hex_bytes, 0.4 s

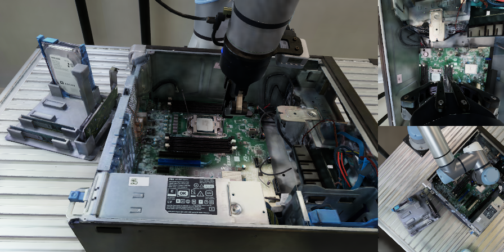R 97 344 390, 0 98 21, -3 21 -98, 14. Camera 473, 4 71 70, 100 -6 0

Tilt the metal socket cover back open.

7FE7FC8078068037FFCEA
